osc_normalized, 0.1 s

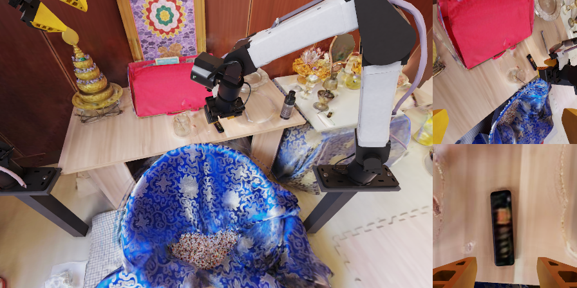R 197 -96 53, 34 11 -93, 33 -94 0, 46. L 221 249 337, 32 -55 -77, -22 -84 50, 90. Camera -315 -68 500, 67 -2 -75, -2 -100 1

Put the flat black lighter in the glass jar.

[-0.004, 0.006, -0.015, 0.006, -0.005, -0.002, 0.01, 0.000, 0.000, 0.000, 0.000, 0.000, 0.000, -0.94]
